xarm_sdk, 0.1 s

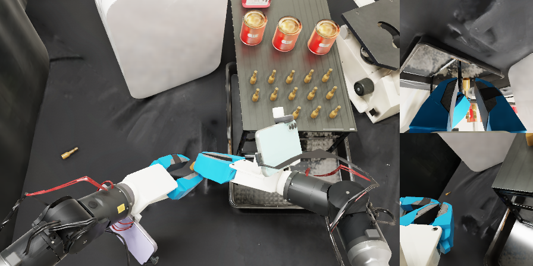R 295 -35 177, 45 75 -49, 39 -65 -65, 5. L 279 -9 159, 50 -51 -70, 74 67 5, 25. Camera 47 -20 886, 40 -1 -92, 1 -100 2
right.set_servo_cartesian([294.7, -34.8, 176.6, -127.0, -36.0, -6.9])
right.set_gripper_position(33)
left.set_servo_cartesian([279.2, -9.4, 158.7, 175.9, 45.4, 129.2])
left.set_gripper_position(153)

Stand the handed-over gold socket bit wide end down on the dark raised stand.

right.set_servo_cartesian([293.8, -38.1, 181.4, -127.1, -36.2, -6.5])
right.set_gripper_position(0)
left.set_servo_cartesian([274.7, -4.8, 163.6, 176.0, 45.4, 129.3])
left.set_gripper_position(156)
